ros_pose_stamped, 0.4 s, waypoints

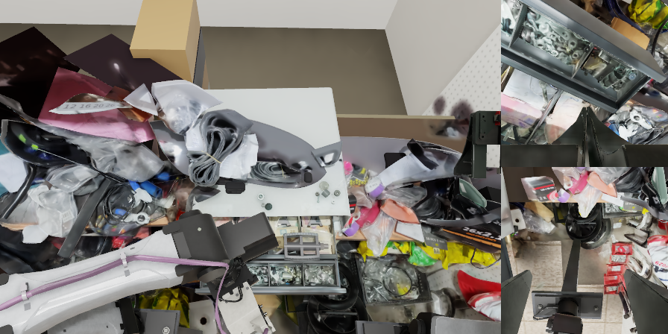R 273 -347 1467, 49 2 -87, 4 -100 -1, 87. L 120 96 1283, -7 -17 -98, -54 83 -10, 0. Camera -8 46 1953, 47 2 -88, 5 -100 1
right_pose: {position: {x: 0.2726, y: -0.3474, z: 1.4667}, orientation: {x: -0.967, y: -0.018, z: -0.253, w: 0.008}}
right_gripper: {position: 0.0870}
left_pose: {position: {x: 0.1197, y: 0.0956, z: 1.2827}, orientation: {x: 0.281, y: -0.955, z: 0.071, w: 0.057}}
left_gripper: {position: 0.0000}

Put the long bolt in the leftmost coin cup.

right_pose: {position: {x: 0.2727, y: -0.3473, z: 1.4668}, orientation: {x: -0.967, y: -0.018, z: -0.253, w: 0.008}}
left_pose: {position: {x: 0.1704, y: 0.0674, z: 1.2562}, orientation: {x: 0.272, y: -0.962, z: 0.012, w: -0.012}}
left_gripper: {position: 0.0198}
